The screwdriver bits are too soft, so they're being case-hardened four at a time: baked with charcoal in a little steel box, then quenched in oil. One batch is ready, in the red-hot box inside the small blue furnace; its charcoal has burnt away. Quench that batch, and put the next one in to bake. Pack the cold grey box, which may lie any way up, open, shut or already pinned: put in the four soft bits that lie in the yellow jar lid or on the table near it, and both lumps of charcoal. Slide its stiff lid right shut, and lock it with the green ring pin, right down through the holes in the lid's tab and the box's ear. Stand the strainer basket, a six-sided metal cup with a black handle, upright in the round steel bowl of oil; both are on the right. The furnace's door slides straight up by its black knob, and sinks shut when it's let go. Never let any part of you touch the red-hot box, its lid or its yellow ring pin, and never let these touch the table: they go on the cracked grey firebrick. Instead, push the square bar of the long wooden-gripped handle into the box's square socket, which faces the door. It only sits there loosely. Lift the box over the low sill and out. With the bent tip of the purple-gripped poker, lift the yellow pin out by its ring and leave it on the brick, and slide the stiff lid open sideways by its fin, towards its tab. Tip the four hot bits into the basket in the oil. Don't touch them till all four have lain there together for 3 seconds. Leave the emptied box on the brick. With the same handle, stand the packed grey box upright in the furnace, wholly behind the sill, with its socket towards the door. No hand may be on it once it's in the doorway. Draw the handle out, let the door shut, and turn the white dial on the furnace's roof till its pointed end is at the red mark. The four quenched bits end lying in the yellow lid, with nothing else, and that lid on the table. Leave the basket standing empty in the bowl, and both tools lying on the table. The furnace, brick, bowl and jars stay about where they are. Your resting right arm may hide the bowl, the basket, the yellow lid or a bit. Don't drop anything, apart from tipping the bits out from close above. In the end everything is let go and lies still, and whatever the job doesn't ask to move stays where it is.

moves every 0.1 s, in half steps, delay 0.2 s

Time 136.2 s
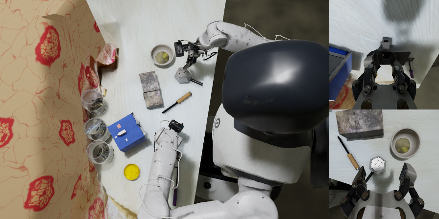C574 R520767394444582489484502599100e632721375 L500786281497600499585502447030e493688212

L518480494500498500540
L515494494500500500540
L515502494500500500536
L515504492500498500522
L515504492500498500508
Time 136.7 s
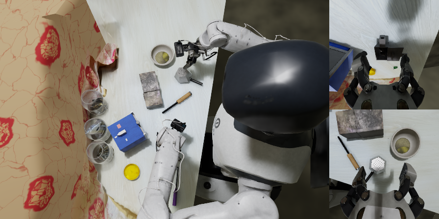C574 R520767394444582489484502599100e632721375 L504782280497600499585502448101e493685210

L511502493
L507502495
L503502497
L503502497
L503502497
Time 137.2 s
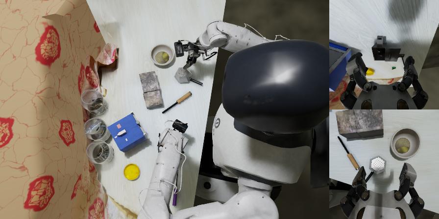C574 R520767394444582489484502599100e632721375 L505782279497600499586503449109e493686210

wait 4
L503518497500502500500
L505534497500504500500
L505540497
L503534500
L500524500
L502510501498502499485
L500502500498502499485
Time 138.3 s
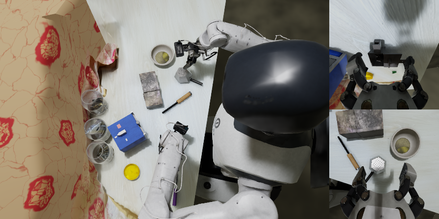C574 R520767394444582489484502599100e632721375 L506790278497600499585502447109e494689211

L499500502500500500490
hold
hold
hold
hold
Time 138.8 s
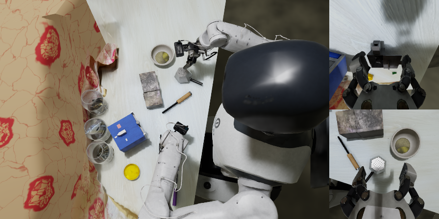C574 R520767394444582489484502599100e632721375 L507790278497600499585502447095e494690211

L495500503500500500485
L489500507500500500485
L490498509500500500476
L490500509500500500482
L491500508500500500475
L492502506500500500482
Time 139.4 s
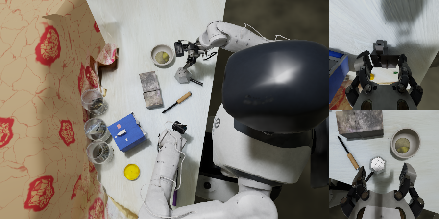C574 R520767394444582489484502599100e632721375 L504790279497600499585502447073e494690212

L492502506500500500482
L492500506500500500489
L495500503501500498460
L497500503501500498460e503508497
L499500502500500500460
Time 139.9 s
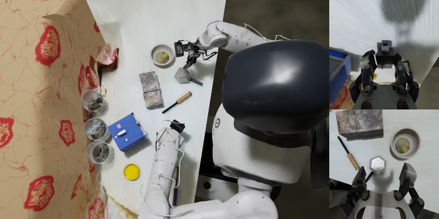C574 R520767394444582489484502599100e632721375 L502790281497600499585502447050e493690213

hold
hold
hold
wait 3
L500500500500500500521
L500500500500500500521
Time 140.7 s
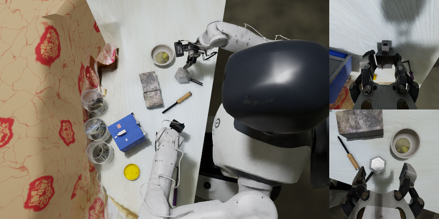C574 R520767394444582489484502599100e632721375 L502790281497600499585502447050e494690213

L500500500500500500517
hold
hold
hold
hold
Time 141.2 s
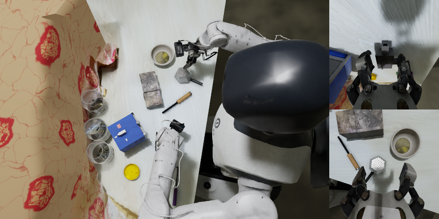C574 R520767394444582489484502599100e632721375 L502790281497600499585502447069e494690213

L500478500
L500454500
L495448491500502500469
L492454478499504502469
L494470466497506503481
L495482462497506503500
L495494444497508503500
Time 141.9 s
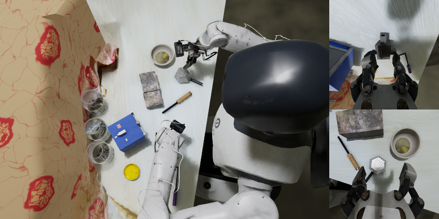C574 R520767394444582489484502599100e632721375 L501780277496600498583502445039e493684207

L492498431496512505500
L497500435495510503500
L496500436496510502500
L495500431495512503500
L493502427495510503500e527498439
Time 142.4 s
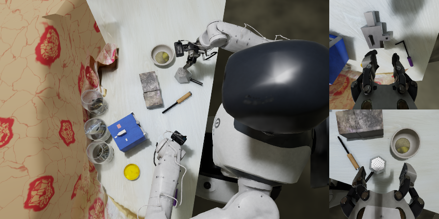C574 R520767394444582489484502599100e632721375 L500780262492600495578503437039e496681196

L498504433496510502500e529502441
L500506440496508502500
L503504453497506500500
L501502462497504500500
L500502472497504500500
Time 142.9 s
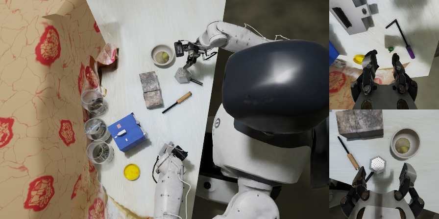C574 R520767394444582489484502599100e632721375 L498781247488599492572503431039e501679184

L501504477
L500506482499504502500
L500506484
L504506485
L503506484498502499500
